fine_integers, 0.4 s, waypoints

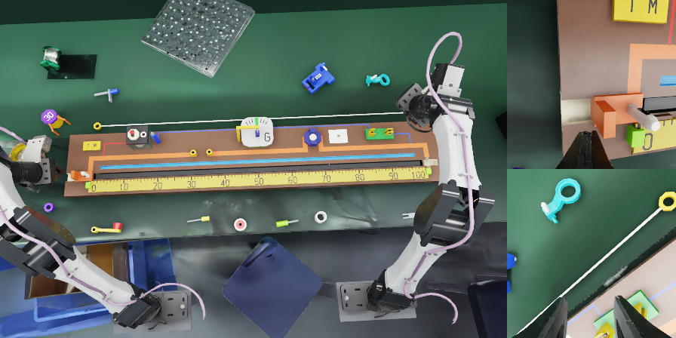R 513 -419 147, 49 2 -87, -62 -69 -37, 30. L 378 563 90, 25 -24 -94, -1 -97 25, 0. Camera 81 24 1084, 27 -1 -96, -5 -100 0
51291,-41897,14735,-26203,11060,-6686,2966,37825,56341,8961,28659,389,3706,0

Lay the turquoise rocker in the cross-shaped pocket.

59084,-41017,14046,-25751,5628,-9684,2868,37815,56331,8947,28656,390,3700,0
